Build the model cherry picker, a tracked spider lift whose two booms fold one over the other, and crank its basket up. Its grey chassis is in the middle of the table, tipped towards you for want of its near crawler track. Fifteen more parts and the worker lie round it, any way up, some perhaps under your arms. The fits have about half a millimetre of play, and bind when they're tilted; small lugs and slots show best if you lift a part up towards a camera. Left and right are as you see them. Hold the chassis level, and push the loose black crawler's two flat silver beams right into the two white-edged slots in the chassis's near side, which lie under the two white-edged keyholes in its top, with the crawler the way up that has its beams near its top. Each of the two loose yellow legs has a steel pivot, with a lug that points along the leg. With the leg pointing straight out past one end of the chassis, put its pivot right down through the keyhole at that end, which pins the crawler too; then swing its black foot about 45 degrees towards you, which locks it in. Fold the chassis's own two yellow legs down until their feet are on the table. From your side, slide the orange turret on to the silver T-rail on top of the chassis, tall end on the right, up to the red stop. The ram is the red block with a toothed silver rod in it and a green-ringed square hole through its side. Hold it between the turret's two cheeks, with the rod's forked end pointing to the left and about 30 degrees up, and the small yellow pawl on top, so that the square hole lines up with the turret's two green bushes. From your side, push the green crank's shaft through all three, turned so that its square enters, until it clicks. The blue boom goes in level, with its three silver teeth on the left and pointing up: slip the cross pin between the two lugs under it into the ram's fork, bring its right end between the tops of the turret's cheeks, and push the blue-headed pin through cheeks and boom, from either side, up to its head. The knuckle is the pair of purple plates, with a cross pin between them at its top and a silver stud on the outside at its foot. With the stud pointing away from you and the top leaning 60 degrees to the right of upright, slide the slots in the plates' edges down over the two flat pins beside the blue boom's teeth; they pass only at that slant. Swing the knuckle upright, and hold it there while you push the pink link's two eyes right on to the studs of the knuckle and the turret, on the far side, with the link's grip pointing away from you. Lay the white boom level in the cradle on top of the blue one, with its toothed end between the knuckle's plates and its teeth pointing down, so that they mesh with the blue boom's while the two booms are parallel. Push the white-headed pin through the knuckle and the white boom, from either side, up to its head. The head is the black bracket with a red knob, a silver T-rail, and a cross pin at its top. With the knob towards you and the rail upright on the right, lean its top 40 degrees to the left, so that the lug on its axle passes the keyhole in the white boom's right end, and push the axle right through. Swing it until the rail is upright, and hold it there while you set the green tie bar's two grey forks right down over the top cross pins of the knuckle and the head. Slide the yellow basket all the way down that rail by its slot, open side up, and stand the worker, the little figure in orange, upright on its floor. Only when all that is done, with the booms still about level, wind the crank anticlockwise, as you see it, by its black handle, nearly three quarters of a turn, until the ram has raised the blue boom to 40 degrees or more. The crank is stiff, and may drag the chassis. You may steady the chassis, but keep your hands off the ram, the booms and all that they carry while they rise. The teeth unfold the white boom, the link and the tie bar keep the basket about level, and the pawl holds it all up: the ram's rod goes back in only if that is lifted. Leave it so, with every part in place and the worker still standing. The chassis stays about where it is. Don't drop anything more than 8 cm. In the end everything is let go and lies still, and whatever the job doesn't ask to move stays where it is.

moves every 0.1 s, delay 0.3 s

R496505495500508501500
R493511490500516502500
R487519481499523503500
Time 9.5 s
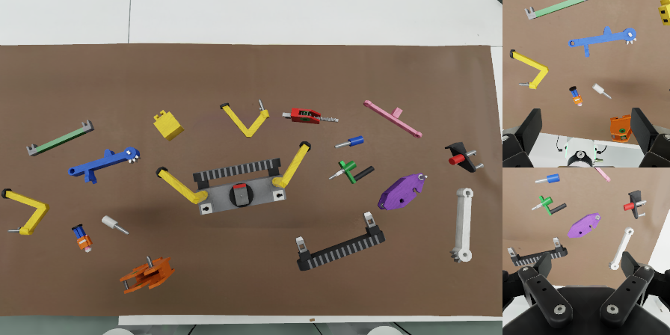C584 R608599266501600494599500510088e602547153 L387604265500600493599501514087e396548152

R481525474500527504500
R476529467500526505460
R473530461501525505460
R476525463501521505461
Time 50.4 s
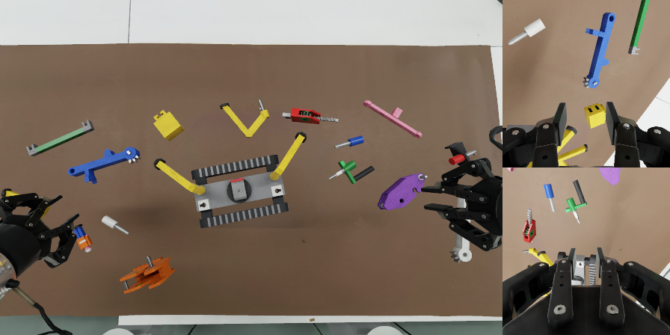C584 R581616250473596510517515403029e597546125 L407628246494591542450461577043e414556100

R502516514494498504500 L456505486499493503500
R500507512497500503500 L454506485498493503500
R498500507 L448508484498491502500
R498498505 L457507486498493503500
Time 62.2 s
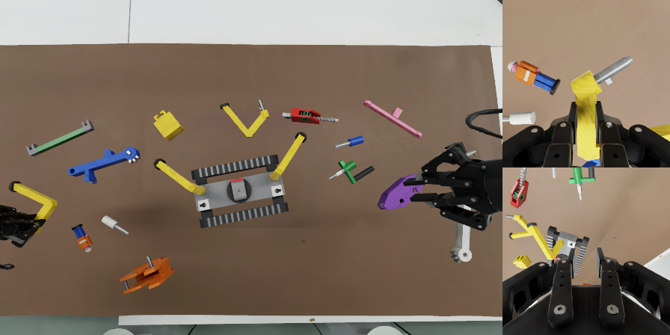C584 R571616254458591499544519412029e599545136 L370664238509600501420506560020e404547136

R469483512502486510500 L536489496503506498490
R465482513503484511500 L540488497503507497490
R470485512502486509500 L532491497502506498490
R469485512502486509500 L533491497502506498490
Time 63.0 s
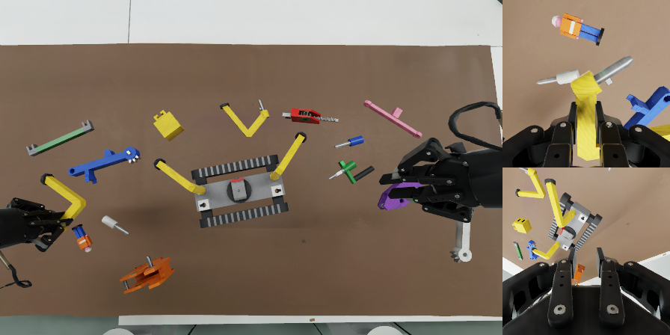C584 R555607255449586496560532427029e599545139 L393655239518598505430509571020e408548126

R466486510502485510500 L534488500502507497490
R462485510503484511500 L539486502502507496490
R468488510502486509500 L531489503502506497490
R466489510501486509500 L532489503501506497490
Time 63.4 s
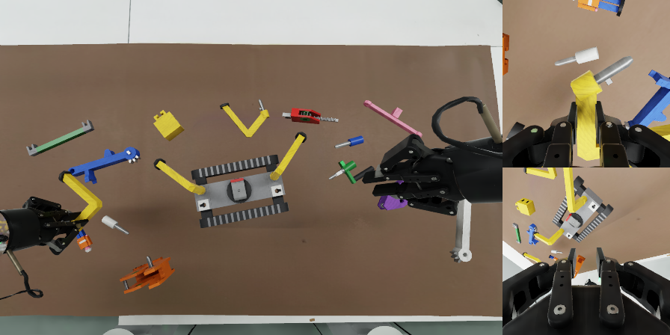C584 R546604256444583493566539436029e599545142 L405652239523597506436511577020e408548123

R465489509501485510500 L534488504501506496490
R461488509502484511500 L539487504501507495490
R467490509501486510500 L531490504501506496490
R467492508501486510500 L532490504500506496490
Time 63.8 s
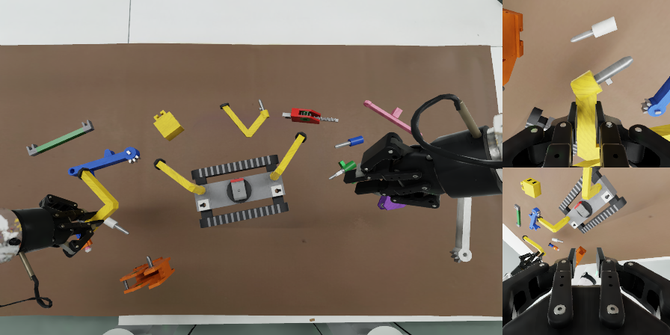C584 R538601256441580489571545446029e598546146 L416647239529596505443512581020e408548121

R466493506501485511500 L533489505500506495490
R463494505501484512500 L539488506500507494490
R468495506500487511500 L531492507500505496490
R467498505499486511500 L533493508499505495490
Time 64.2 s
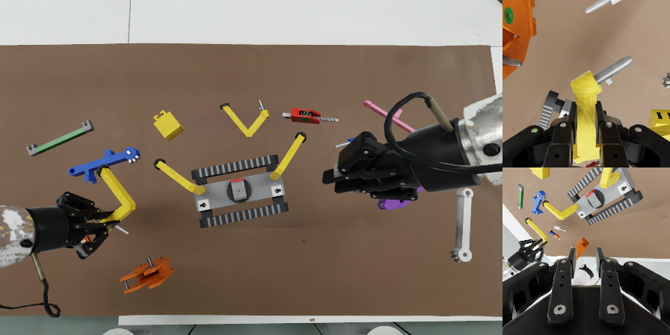C584 R529599256437576484574552457029e597547151 L428642239535594504451515586020e407548121

R466501503499485512500 L535493509498506494490
R463503501498484513500 L540492510497507493490
R468502502498487511500 L533496511497506495490
R468509500497489509500 L534496513497505494490
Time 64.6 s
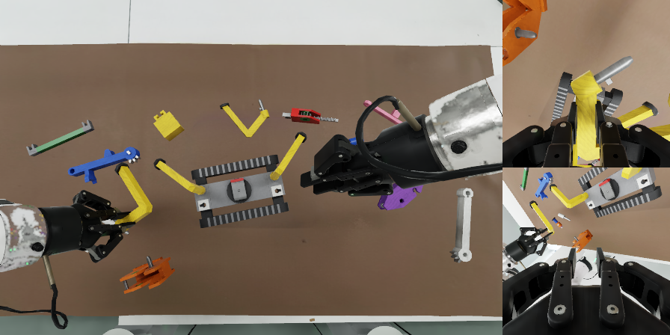C584 R520600255434572478575558467029e596548155 L439637239541591503458516589020e407548121

R466514497497491507500 L537495513497506493490
R463519493497492506500 L541494513496506492490
R468516496497494505500 L534496512497505494490
R477510500498497505500 L535496513496505494490
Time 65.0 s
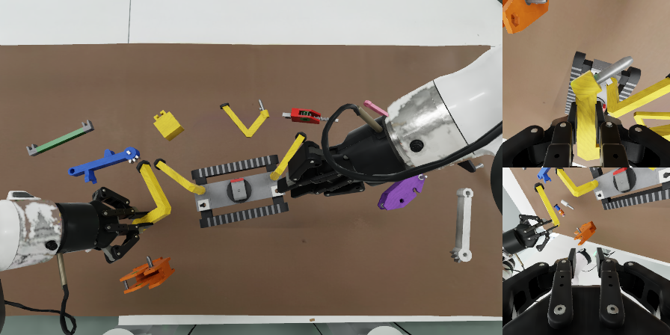C584 R512603253433568470574561473029e594549160 L450633240547588499465520592020e406548124

R487504504499498505500 L537495513496506493490
R493500506499499505500 L542493513495506491490
R495498506499499505500 L534497513496505493490
R495498506499499505500 L536497513495505492490
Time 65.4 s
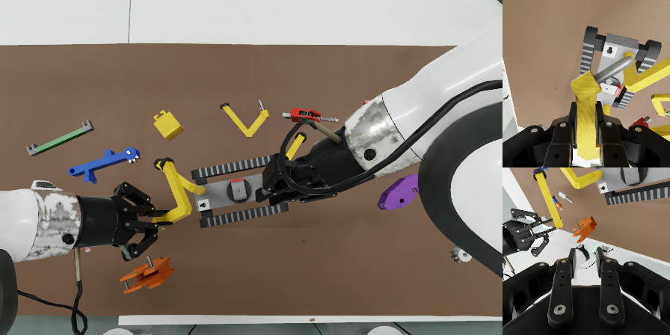C584 R505608250434568467575561476029e592550162 L462628240553584494473524593020e405547129

R495498506499499505500 L538496513494505491490
R496499506499499504500 L540495513494505490490
R498500506499499503500 L535497514494504492490
R499500505 L530499514494504492490
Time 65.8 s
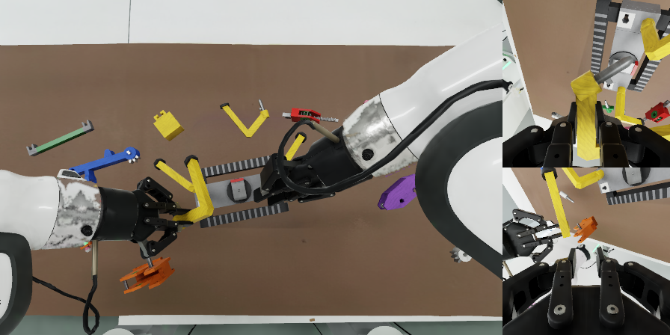C584 R504607250433566466574562476029e592551163 L473624241560579488482528594020e404547135

R499498503 L526500513494503493490
R499497501 L522502513494502493490
R500497499 L519503512495501494490
R500498497 L516504512495501495490
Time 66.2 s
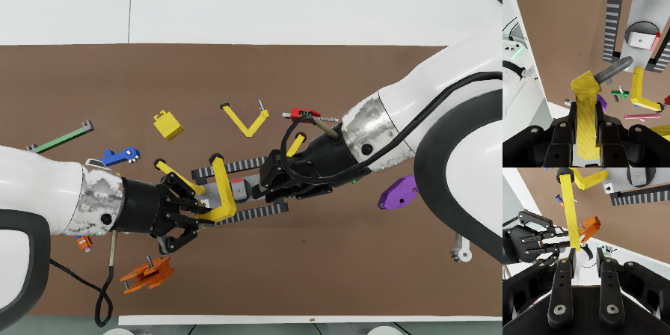C584 R504608252432564466573564476029e592551164 L483620241566573481490533594020e404547141

R500499497 L513505511496501496490
R500500498 L512506510496500497490
L511506510496500497490
L511506510496500497490
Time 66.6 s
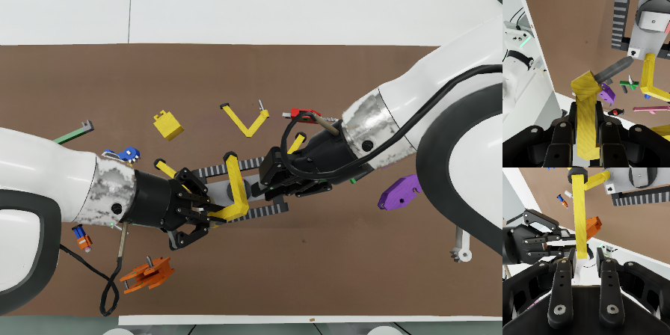C584 R503607252432564465573565476029e592551165 L488618242570568477495537593020e404547145

L510507510496500498490
L507508510497500499490
L504509510497499499490
L503510510497499499490
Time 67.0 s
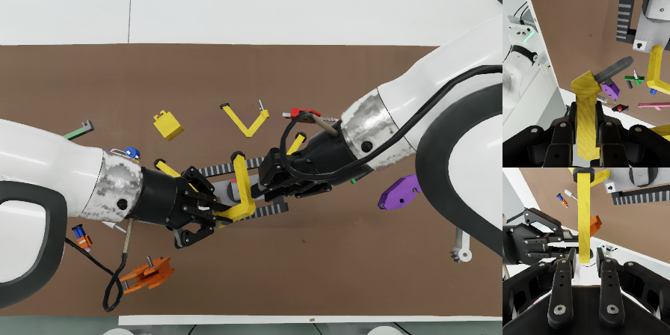C584 R503607252432564465573564476029e592551165 L491617242571566475497538592020e404548147

L502510510497499500490
L501510509
L501509509
L500507507
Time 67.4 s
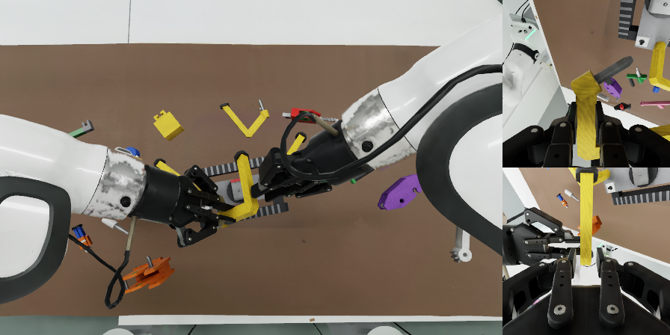C584 R503607252432564465573564476029e592551165 L492617243572565475498539592020e404548149

L500504505
L499501503
L498499501
L498499500
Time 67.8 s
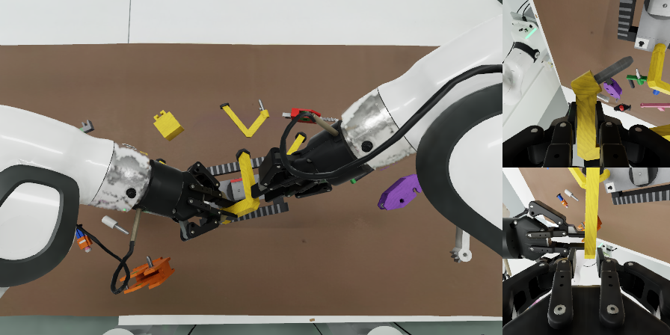C584 R503607252432564465573564476029e592551165 L492619244572563473498541591020e404548152

L497500499
L497501499
L497501499
L498501498
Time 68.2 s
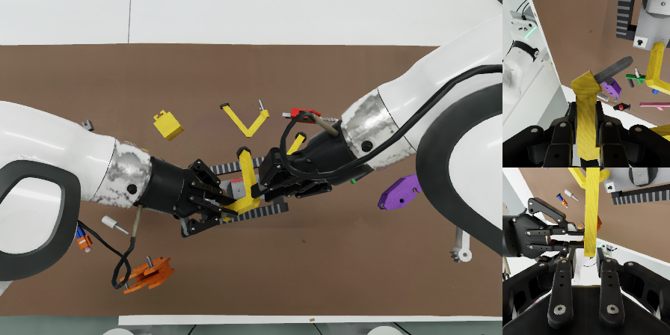C584 R503607252432564465573564476029e592551165 L493619245573563473498541591020e404549153

L498500498
L498500498
L498500498
L499501498
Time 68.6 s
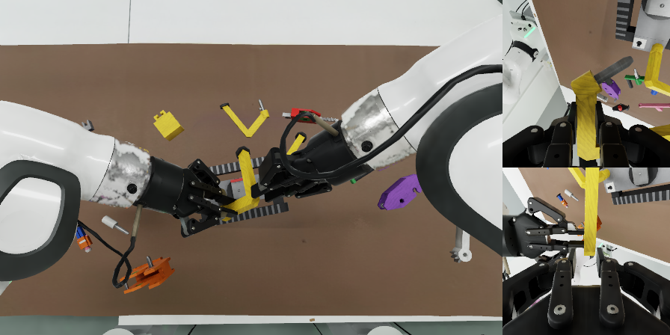C584 R503607252432564465573564476029e592551165 L492619245572564473497541591020e404549153

L499501498
L499502498
L499502499
L499502499
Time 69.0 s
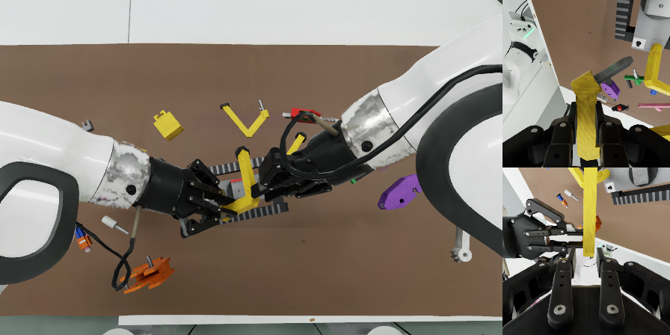C584 R503607252432564465573564476029e592551165 L492619245572564474497541591020e404549152

hold
hold
hold
hold
R499505497
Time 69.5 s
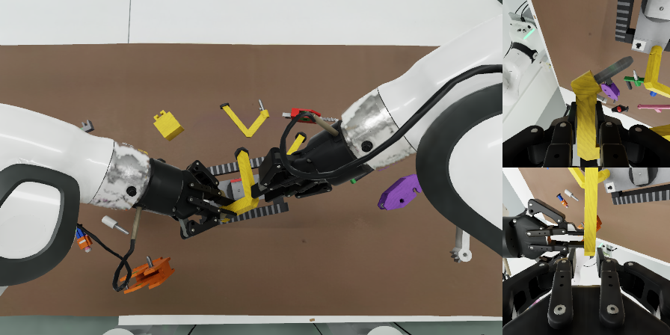C584 R503607252432564465573564476029e592551165 L492619245572565474497541591020e404548152

R497509495500501500500
R494512493
R492514493
R490513493
R490512493
R490510494
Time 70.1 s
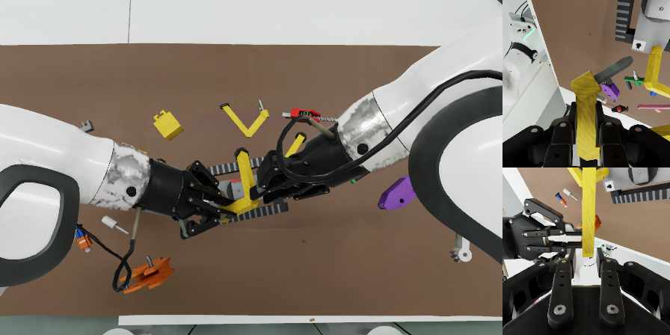C584 R502609250432564464573564475029e592551165 L492619245572565474497541591020e404548152

R490509494
R491508495
R491507495
R491507495
